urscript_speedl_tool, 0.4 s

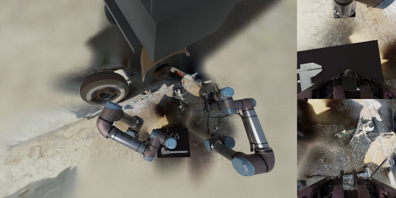R 568 1179 253, -1 100 0, 8 0 100, 24. L 160 1239 -100, 0 100 0, 12 0 99, 35. Camera 1480, 0 97 23, 100 0 0

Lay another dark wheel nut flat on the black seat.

speedl(in_tool([0.000, 0.000, 0.000, 0.00, 0.00, 0.00]), a=5) # right
rq_move(185) # right
speedl(in_tool([0.001, 0.047, -0.099, -0.03, -0.26, -0.40]), a=5) # left
rq_move(139) # left
